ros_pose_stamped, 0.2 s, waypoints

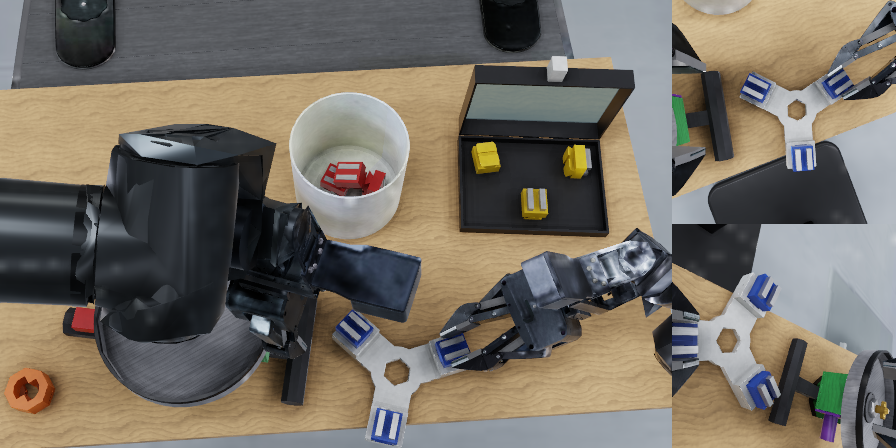R 321 -165 55, -20 79 -59, 97 24 0, 28. L 340 4 157, -6 -19 -98, -93 36 -2, 57. Camera 121 -14 895, 39 -3 -92, -7 -100 0
right_pose: {position: {x: 0.3214, y: -0.1648, z: 0.0549}, orientation: {x: -0.549, y: -0.702, z: -0.280, w: 0.359}}
right_gripper: {position: 0.0278}
left_pose: {position: {x: 0.3396, y: 0.0041, z: 0.1573}, orientation: {x: 0.561, y: -0.822, z: 0.062, w: 0.076}}
left_gripper: {position: 0.0573}

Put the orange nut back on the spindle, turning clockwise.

right_pose: {position: {x: 0.3214, y: -0.1648, z: 0.0649}, orientation: {x: -0.553, y: -0.697, z: -0.283, w: 0.358}}
right_gripper: {position: 0.0000}
left_pose: {position: {x: 0.3406, y: 0.0190, z: 0.1723}, orientation: {x: 0.568, y: -0.817, z: 0.067, w: 0.075}}
left_gripper: {position: 0.0576}
